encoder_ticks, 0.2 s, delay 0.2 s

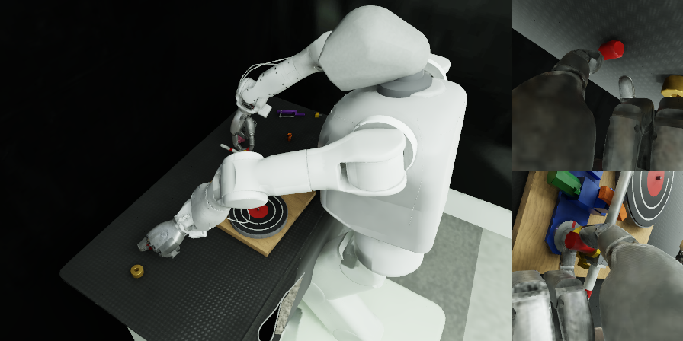R joints 100 -12 -53 49 -32 33 0, 488 -83 102, -61 30 -73, -74 9 66, 13, tips -39 -86 193, -37 -105 192, -21 -77 97, -3 -80 91, 17 -87 79. L joints 84 -25 -52 53 1 -54 -27, 555 399 40, 49 -1 -87, 4 100 1, 29, tips -44 82 195, -42 116 194, -20 80 101, 0 82 92, 19 85 84. Camera -75 837 1086, 35 -61 -71, -86 -51 1
3184,1908,1445,2604,1682,2422,2046,13,-39,-86,193,-37,-105,192,-21,-77,97,-3,-80,91,17,-87,79,2999,1762,1453,2646,2056,1436,1735,29,-44,82,195,-42,116,194,-20,80,101,0,82,92,19,85,84

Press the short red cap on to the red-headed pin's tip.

3184,1908,1445,2604,1682,2422,2046,0,-39,-86,193,-37,-105,192,-21,-77,97,-3,-80,91,17,-87,79,2914,1825,1477,2479,2071,1503,1744,32,-44,82,195,-42,116,194,-20,80,101,0,82,92,19,86,84
